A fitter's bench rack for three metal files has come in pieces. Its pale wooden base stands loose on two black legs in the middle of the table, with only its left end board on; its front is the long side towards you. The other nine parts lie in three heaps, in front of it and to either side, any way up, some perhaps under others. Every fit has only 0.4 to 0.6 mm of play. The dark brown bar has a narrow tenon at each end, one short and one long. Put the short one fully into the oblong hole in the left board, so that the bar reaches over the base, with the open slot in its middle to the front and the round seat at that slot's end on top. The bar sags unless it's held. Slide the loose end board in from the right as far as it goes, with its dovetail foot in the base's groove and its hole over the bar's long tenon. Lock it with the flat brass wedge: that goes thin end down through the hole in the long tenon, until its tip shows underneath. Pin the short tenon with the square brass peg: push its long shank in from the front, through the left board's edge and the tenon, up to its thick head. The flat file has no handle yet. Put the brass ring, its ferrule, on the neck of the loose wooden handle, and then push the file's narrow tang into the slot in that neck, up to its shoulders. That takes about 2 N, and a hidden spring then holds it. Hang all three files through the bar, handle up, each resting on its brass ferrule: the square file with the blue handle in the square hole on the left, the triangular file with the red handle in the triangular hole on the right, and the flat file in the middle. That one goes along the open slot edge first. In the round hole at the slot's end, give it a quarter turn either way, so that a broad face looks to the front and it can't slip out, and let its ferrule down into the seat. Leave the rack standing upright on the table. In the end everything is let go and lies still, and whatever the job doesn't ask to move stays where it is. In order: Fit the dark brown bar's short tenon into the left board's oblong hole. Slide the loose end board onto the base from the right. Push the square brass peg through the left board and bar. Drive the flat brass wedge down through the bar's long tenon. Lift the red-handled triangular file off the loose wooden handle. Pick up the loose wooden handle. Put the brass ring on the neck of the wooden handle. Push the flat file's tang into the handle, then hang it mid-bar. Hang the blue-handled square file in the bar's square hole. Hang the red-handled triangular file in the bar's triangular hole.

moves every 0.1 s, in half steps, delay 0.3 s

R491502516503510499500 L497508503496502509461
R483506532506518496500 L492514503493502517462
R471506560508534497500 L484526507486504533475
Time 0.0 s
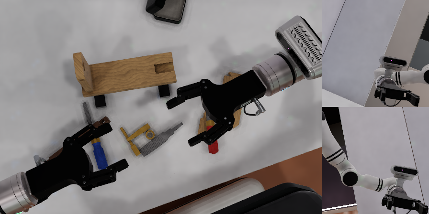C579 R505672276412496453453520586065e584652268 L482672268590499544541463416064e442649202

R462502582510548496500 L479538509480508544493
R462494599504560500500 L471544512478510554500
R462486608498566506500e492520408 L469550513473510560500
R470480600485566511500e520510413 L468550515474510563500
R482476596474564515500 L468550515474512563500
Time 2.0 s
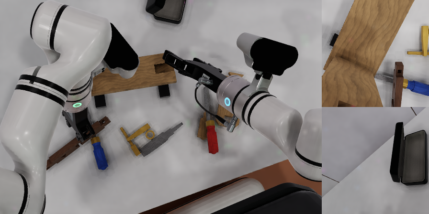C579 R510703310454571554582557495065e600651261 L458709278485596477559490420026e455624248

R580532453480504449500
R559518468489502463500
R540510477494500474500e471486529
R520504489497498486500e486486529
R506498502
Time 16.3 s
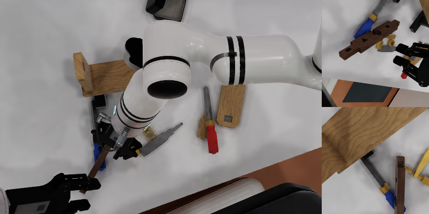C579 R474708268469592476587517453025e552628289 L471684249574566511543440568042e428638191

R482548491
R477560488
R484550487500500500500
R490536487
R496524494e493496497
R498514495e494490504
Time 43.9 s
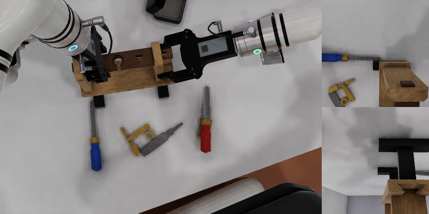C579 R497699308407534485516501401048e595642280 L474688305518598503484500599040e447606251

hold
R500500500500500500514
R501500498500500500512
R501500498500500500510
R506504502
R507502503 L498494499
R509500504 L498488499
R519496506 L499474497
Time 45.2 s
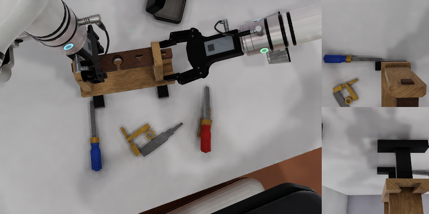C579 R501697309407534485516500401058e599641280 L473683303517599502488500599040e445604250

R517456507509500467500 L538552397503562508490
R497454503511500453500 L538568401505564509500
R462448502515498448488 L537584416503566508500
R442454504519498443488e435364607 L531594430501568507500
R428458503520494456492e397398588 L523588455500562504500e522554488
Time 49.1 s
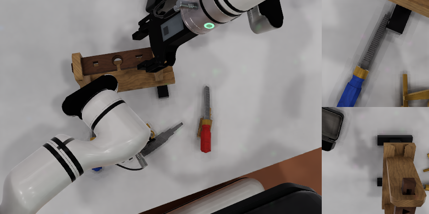C579 R489679307443581491516500401047e589603304 L486729270503600496585500553025e446630239

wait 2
L498500499499498502500
L498500499499498502475
L500500500500500500475
L498500499500500500487
L498500499500498500490
L500500500500498500490
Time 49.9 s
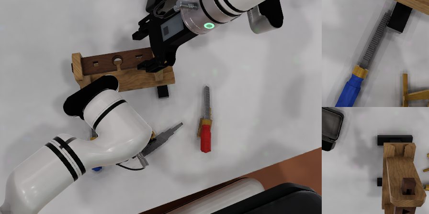C579 R489679307443581491516500401047e589603304 L486729270503600495585500553012e446630239

L500500500500500500490
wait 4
L494500500
L487500499
L478498500
L475494498
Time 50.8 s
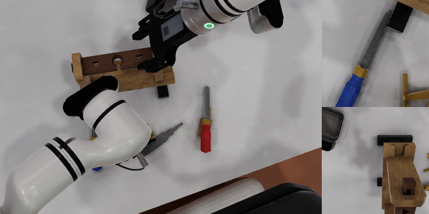C579 R489679307443581491516500401047e589603304 L486729270503600495585500553011e445630239

L485496500
L487486499
L485474500
L483474500
L489478500
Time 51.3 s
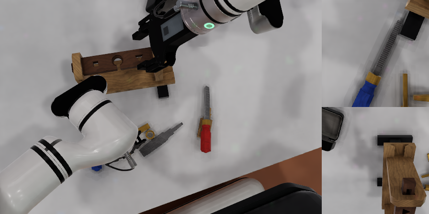C579 R489679307443581491516500401047e589603304 L481728270503600495585500553011e442629237

L496488498
L499496502
hold
hold
hold
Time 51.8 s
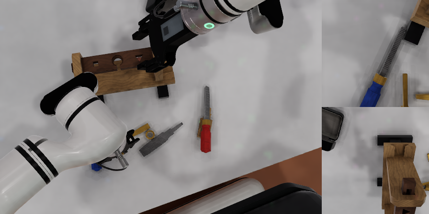C579 R489679307443581491516500401047e588604304 L478724269503600495585500553011e439626237

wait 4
R496508500 L500492500
R490516498 L502486501
R480528496 L494464504502506501490
R473534498501500498500 L488444508502512501490
R474532496 L473418519503522503490
R476524496 L464400524506530502490
R484518498 L459392531507536503490
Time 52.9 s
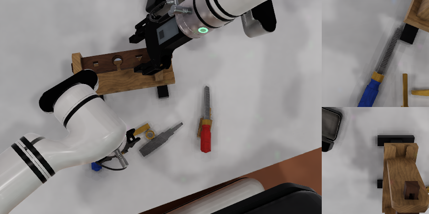C579 R487683307443582491516500401047e586606304 L478718270503600495586500551011e438623238

R487512499 L455392531505538504490
R492506499 L466414531505528504490e486454503
R496504500 L472436527506518502490e493472501
R497500501502500501460 L482468517502512501490
R497500501502500501460 L489486515
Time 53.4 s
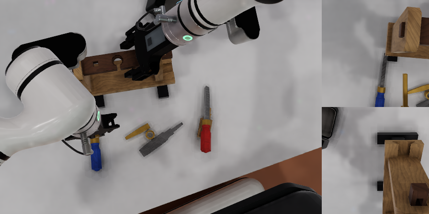C579 R483689306444582491516500401047e581609304 L470693276500600499597500523011e431608240

R497500501499500502467 L498496506
R497500501499500502471
R498498499500500500471
R498498499500500500471
hold
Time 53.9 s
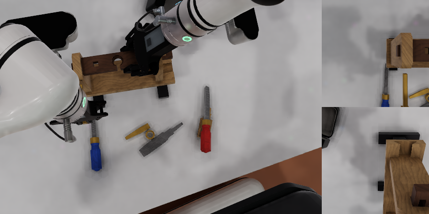C579 R483689306444582491516500401030e581609304 L466686280499600501599501516011e431605241

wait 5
L498500504
L498500506
L499500508
L501500509
L501500507
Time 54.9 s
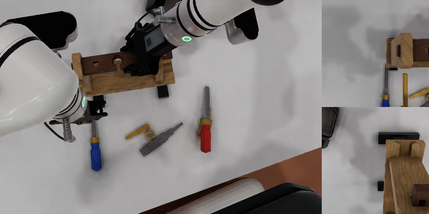C579 R483689306444582491516500401030e581609304 L466686280499600500599501516011e431605241

L502500505
L503500503
L500500504
L502500505
L502498505
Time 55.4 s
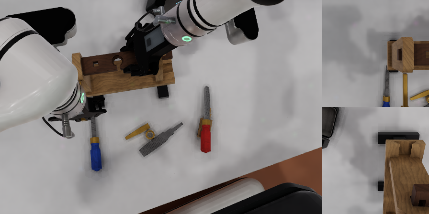C579 R483689306444582491516500401030e581609304 L466686281499600500599501516011e431605242

L502500505
hold
L498500504
L498500504
L498500504
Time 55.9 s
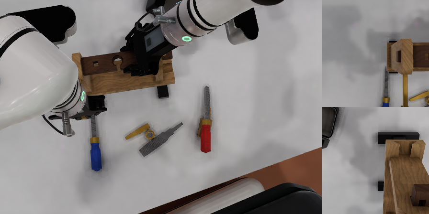C579 R483689306444582491516500401030e581609304 L466686282499600500599501516011e432605242

L500500504
L498500510
L498500514
L498500510
L499500508
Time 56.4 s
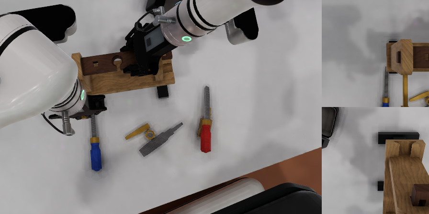C579 R483689306444582491516500401030e581609304 L466686283499600500599501516011e432605242

L497500512
L498500510
L500500506
L500500506
L500500506
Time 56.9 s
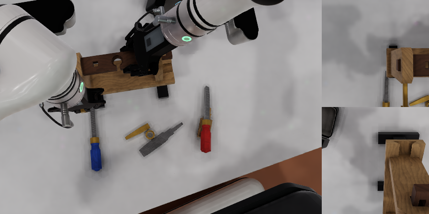C579 R483689306444582491516500401030e581609304 L465686285499600500599501516011e433604243

L500500506
L498500510
L497500512
L499500508
L499500508
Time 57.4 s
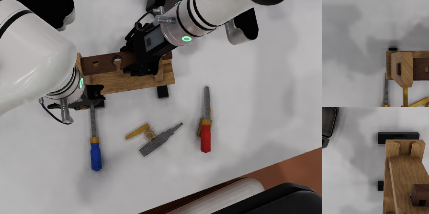C579 R483689306444582491516500401030e581609304 L465686287499600500599501516011e434604244

L499500513
L498500510
L500500506
L500500506
L500500506
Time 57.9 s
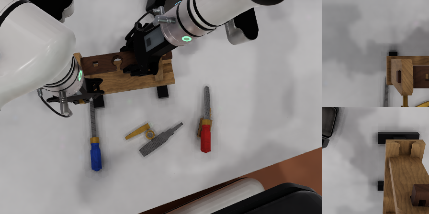C579 R483689306444582491516500401030e581609304 L465686289499600500599501516011e435604245

L500500506
L498500510
L497500512
L499500513
L499500508
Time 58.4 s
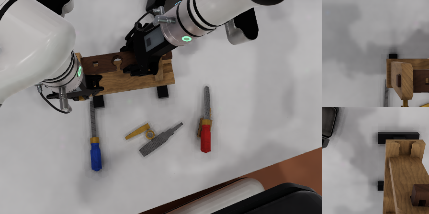C579 R483689306444582491516500401030e581609304 L465686291499600500599501516011e436603246

L499500508
L499500508
L500500504
hold
hold
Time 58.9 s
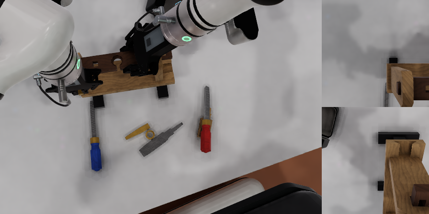C579 R483689306444582491516500401030e581609304 L464686293499600500599501516011e438603247

hold
R500500500500500500514 L500500500498502499514
R503502499500498500514 L500500500500502500511
R503502499500498500512 L500500500500500500508
R508506501
R510504502 L496496498
R512500503 L499490497
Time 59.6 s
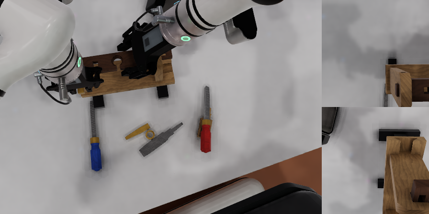C579 R482688306443582491517501401041e581609304 L465686293499600500599500515021e438603247

R520488504 L501476498500498500500
R526476504 L503464499
R544462498498496506500 L505462498500486500500
R558452491494490515500 L507464494500474500500
R584458480487486521500 L513482490502460501500
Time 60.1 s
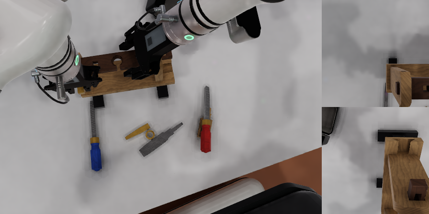C579 R484686306443581490517500402043e584609303 L464683293500600500599500516021e438602247

R598462467483482530500 L518498488502448501500
R612482453481480536500 L524520484502442501500
R616496444478478538500 L527532481502436501500
R603512445477482536500 L531544478503436499500
R587518447479482535500 L532552479503436499500
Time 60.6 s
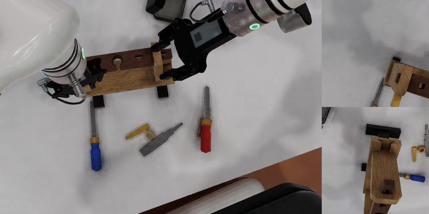C579 R503673298427563473536501407043e606614295 L468679291499600502582500557021e438601247

R560518458485486526500 L535560478503436499500e517558496
R538514470488490519500 L536562476503436499500e520564493
R516504483493494512500 L535564473501436498500
R504500491 L534568475501436498500
R502498496 L532568479503436497500
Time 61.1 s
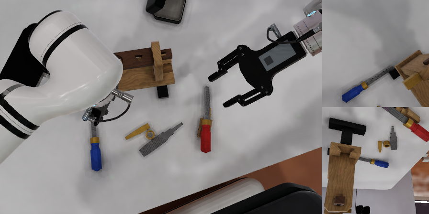C579 R523677289419537455549501413043e615627283 L477692286498600504530497595021e441612246

R503500497 L532568481503436497500
R502500496 L526562485503444499500
R502500496 L521554485503450499500
L513538488503462499500
L509528493501476498500e518536482
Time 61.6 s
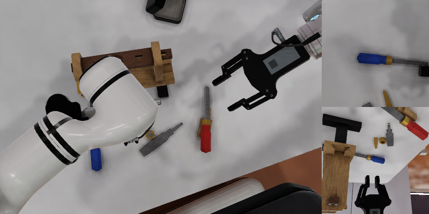C579 R523677288418534454549500413043e613629282 L484708281497600505475494597021e446625243

L503514499500488500500e514524486
L502506494
hold
hold
hold
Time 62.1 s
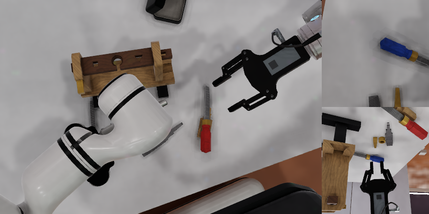C579 R524677287419534453550500413043e613629282 L487715280497600506451493587021e451633240

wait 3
L494516500497500497500
L488532497493500495500
L484550496490498494500
L484562496488498493500
L491554496491498494500
L501540498
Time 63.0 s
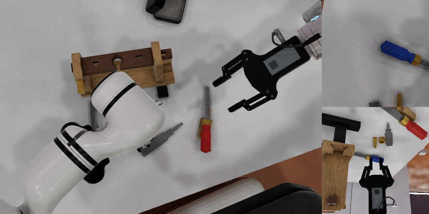C579 R524677287419534453550500413043e613629282 L485720279498600502451497587021e451634239

L507524499
L504512500
L501506503e495490507
L499504502e493488508
L499502502501500498495
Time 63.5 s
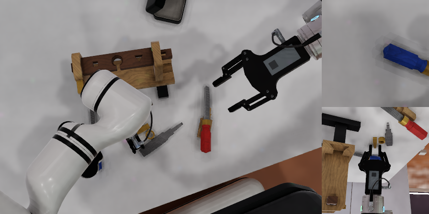C579 R524677287419534453550500413043e613629282 L483731278501600497450503587021e453636238

L501502503501500498495
hold
hold
hold
hold
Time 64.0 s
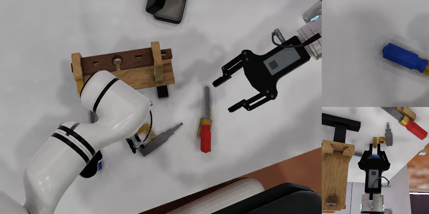C579 R524677287419534453550500413043e613629282 L483732279502600498451503587016e453634239

L502500501500500500484
L502500501500500500484
L502500501500500500492
L500500500500500500492
L500498500500500500492
L500498500
